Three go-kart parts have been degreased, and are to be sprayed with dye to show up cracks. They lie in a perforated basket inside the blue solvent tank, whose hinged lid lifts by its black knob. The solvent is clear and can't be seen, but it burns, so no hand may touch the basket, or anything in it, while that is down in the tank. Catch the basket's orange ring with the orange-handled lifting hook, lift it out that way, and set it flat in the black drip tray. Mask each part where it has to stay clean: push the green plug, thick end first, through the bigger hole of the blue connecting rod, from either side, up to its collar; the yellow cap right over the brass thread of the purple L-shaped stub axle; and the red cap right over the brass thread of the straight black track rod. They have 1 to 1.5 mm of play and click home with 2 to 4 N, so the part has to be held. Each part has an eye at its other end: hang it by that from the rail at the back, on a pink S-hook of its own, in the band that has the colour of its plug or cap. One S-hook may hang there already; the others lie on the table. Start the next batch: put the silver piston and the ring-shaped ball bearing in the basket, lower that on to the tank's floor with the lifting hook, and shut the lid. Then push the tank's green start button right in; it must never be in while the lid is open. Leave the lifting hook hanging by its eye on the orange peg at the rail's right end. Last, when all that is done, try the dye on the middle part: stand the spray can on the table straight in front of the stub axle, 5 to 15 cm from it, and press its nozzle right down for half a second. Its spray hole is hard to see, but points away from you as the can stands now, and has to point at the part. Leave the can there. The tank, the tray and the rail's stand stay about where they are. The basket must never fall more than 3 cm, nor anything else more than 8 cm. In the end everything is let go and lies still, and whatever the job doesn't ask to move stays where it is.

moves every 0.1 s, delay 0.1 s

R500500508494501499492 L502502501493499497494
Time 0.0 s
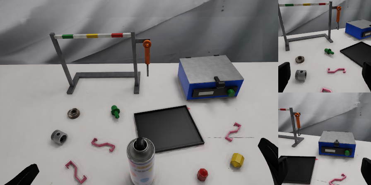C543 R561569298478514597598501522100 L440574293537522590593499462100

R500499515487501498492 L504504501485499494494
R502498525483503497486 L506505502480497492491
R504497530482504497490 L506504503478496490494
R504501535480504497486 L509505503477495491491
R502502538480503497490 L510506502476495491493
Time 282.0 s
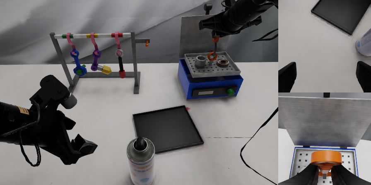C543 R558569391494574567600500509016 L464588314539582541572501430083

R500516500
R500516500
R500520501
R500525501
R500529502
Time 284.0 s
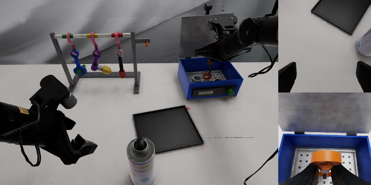C543 R558590391494573568600500509016 L464588314539582541572501430083

R500513499
R500513498
R500513498497500500490
R500513498497500499490
R501512498497500499490
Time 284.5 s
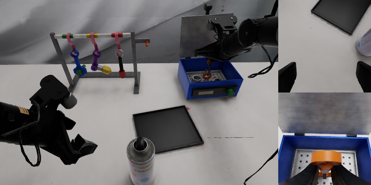C543 R558590391494572569600501509016 L464588314539582541572501430083

R501512497497500500490
R500511497497500500490
R500509497
R501507497
R500505497
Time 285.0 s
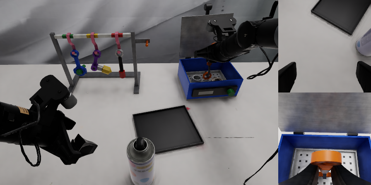C543 R558592391494573568600501509016 L464588314539582541572501430083

R500503498
R501502498
R500502498
R500501499
R500501499
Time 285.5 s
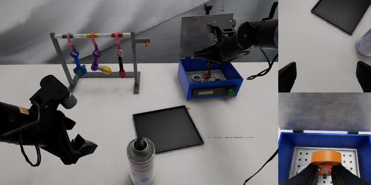C543 R558592391494573568600501509016 L464588314539582541572501430083

hold
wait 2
R500500496
R499500493
R498499490
R498495490
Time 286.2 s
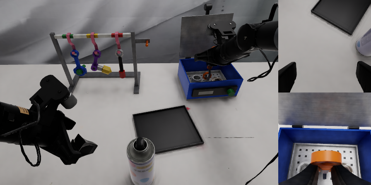C543 R558594389494575566600501508016 L464588314539582541572501430083

R498495491
R499495492
R499495494
R498493495
R498490495503499499490
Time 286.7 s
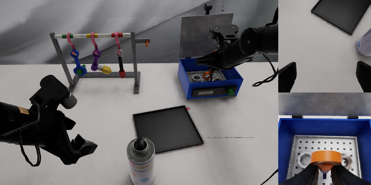C543 R559595385494576565600501508016 L464588314539582541572501430083

R498489497503498499490
R497490499503498500490
R497491501503499500490
R497491502503499500490
R498491503503499500490
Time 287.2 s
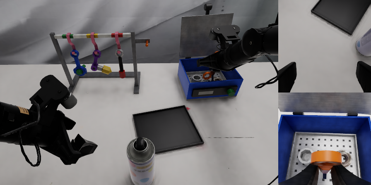C543 R559595383494576565600501508016 L464588314539582541572501430083

R498491503504499500490
R498492503503500500490
R498495502
R498498500
hold
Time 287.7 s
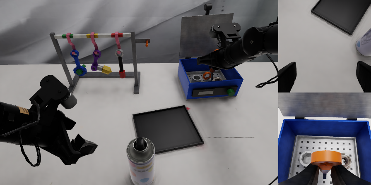C543 R559593383494574567600501508016 L464588314539582541572501430083

hold
hold
hold
hold
R500488500
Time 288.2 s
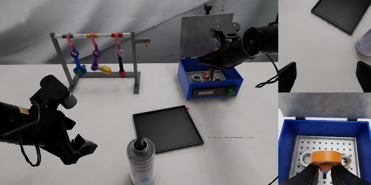C543 R558593383494574567600500509016 L464588314539582541572501430083

R500476500
R500460499
R500450499
R487457496
R473469492499501501490
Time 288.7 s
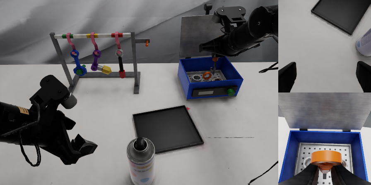C543 R558578384494573568600500509016 L464588314539582541572501430083

R473485492
R471498492498502501490
R468505492498503500490
R464508492498505500490
R473508494498503500490
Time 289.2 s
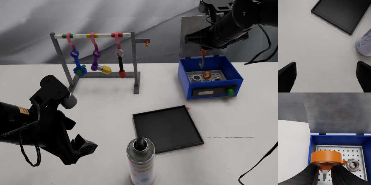C543 R543574380495573568600501507016 L464588314539582541572501430083

R473510494498503500490
R471512494498503499490
R464513493498505500490
R473511495498503499490
R474510495498504499490
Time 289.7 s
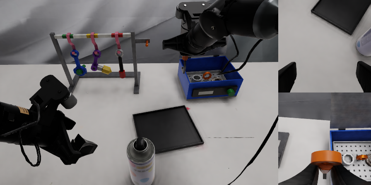C543 R531576378496573568600502504016 L464588314539582541572501430083

R471510494498504499490
R466512493498505499490
R474511494499503499490
R474511494499504499490
R473510494498504499490
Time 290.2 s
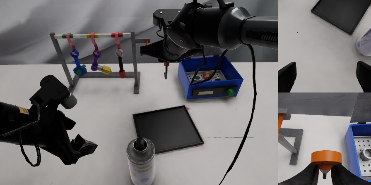C543 R517579375498573568600502501016 L464588314539582541572501430083

R472510495498505499490
R476510495498503498490
R481510498499503498490
R485509500499504498490
R488508502499504498490
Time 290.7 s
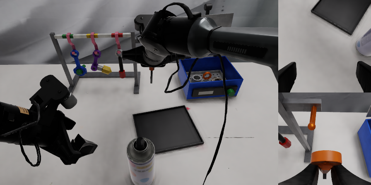C543 R506581373499574568600503498016 L464588314539582541572501430083

R491507501498503498490
R497506504498502498490
R502505507498502498490
R504506508498502498490
R505507508498502498490
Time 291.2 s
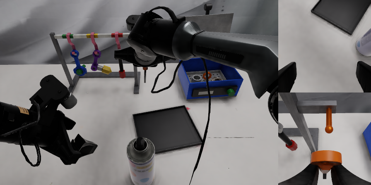C543 R501581375500573568600503496016 L464588314539582541572501430083

R507507508498502498490
R508507508498502498490
R507507505498501498490
R506506502498501498490
R505507501497501498490
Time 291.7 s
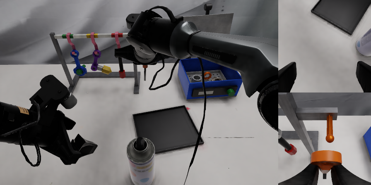C543 R501581377501573569600503496016 L464588314539582541572501430083

R505507501497501499490
R505506500498502499490
R505506500
R503504500
R502502500
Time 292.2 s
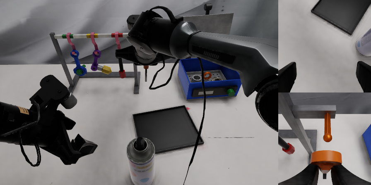C543 R502583377502574567600502495016 L464588314539582541572501430083

hold
hold
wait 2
R500499503
R501499506
R501499508
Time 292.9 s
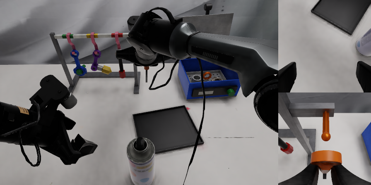C543 R502583377503574567600502494016 L464588314539582541572501430083

R501500508
R500500504
hold
R498501499
R498500500
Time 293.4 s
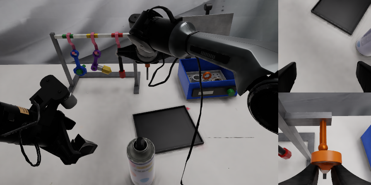C543 R503583380503574568600501493016 L464588314539582541572501430083

R498500500
R498501499
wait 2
R499501500
R499501501
hold
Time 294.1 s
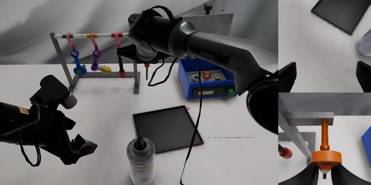C543 R503583380503574567600501494016 L464588314539582541572501430083

hold
hold
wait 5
R500500503
R500499505
R501499506
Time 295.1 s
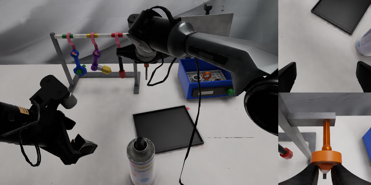C543 R502583381503574567600502494016 L464588314539582541572501430083

R501499507
R501500505
R501500502
hold
hold
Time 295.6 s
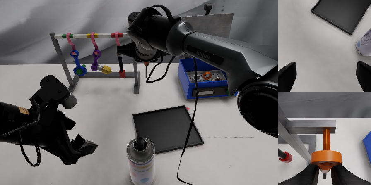C543 R503583382503574567600501494016 L464588314539582541572501430083

hold
R500500503
R501499506
R501499506
R501500507
R501500508
R501501506
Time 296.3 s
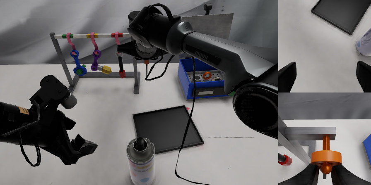C543 R503583385503574567600502494016 L464588314539582541572501430083

R501502505
R501502506
R500502504
R500501502
hold
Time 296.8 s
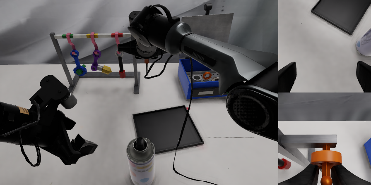C543 R503583387503574567600501494016 L464588314539582541572501430083

hold
R500499501500500500522
R500499501500500500522
R500500500500500500515
hold
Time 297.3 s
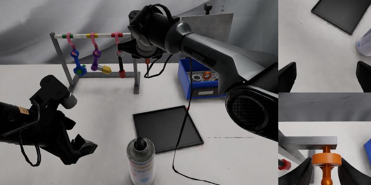C543 R503583387503574567600502494035 L464588314539582541572501430083

hold
hold
hold
hold
hold
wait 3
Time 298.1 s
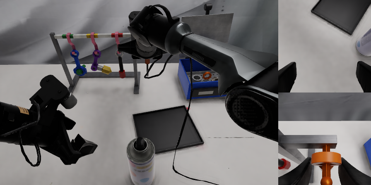C543 R503583387503574567600501494036 L464588314539582541572501430083

hold
R498491492
R497483484
R499471476501498500500
R501461471502497501500
R511450471506495502500
R520443473508494503500
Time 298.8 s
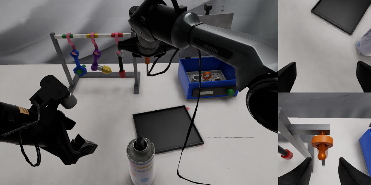C543 R504576379502575566600501496036 L464588314539582541572501430083

R533443487512492504506
R542445500515492503506
R544459514515494502505
R540472520513496501500
R534480522511496501500
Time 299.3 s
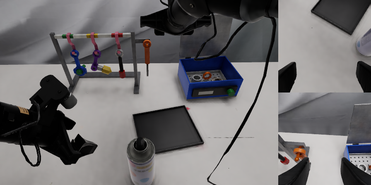C543 R520557377494564577600505504043 L464588314539582541572501430083

R521486516508497501500
R521488518508497500500
R523489521508498500500
R528488526509498500500
R522491520507499500500
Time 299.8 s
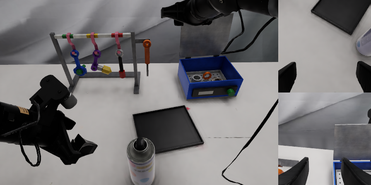C543 R533552386492555583600504507043 L464588314539582541572501430083

R521495522507499500500
R522496526508499499500
R525496531509499499500
R520495525507500500500
R519494524507500500500
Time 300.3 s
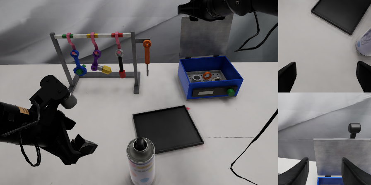C543 R545553396494548587600502506043 L464588314539582541572501430083

R518494524507500500500
R517494525507499499500
R517495523506500499500
R512495518505500500500
R508494514505499500500
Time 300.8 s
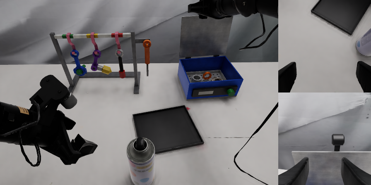C543 R552554404495544590600500506043 L464588314539582541572501430083

R506493512505499500500
R506493511505499500500
R505493510504500500500
R505492510504500500500
R504493510504500501500
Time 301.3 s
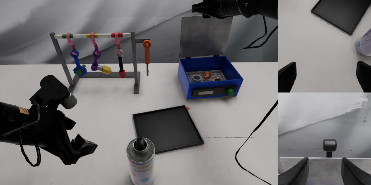C543 R555555408495542591600499506043 L464588314539582541572501430083

R505493509504500500500
R503493507504500501500
R501493505503499501500
R499492504503499501500
R498492503503499500500
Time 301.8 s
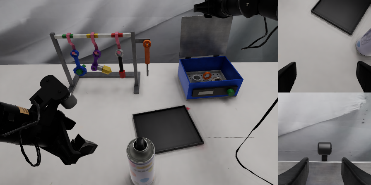C543 R557555410495541591600499506043 L464588314539582541572501430083

R498492503
R499492503
R499494502
R499496501
hold
